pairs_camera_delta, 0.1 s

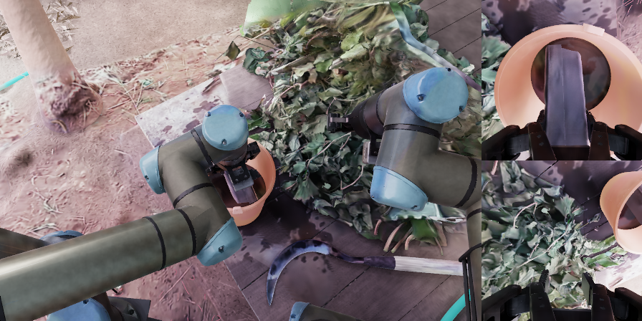R 233 -71 757, -11 5 99, -99 -6 -10, 45. L -22 13 856, 1 22 97, -92 38 -8, 50. Camera 949, 3 -47 -88

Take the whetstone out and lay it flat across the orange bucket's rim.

R: rotation rx=+0.0 ry=-0.1 rz=+0.0 grip=+1 | L: position x=+8 y=-25 z=-42 rotation rx=-8.7 ry=+2.7 rz=+2.8 grip=-40
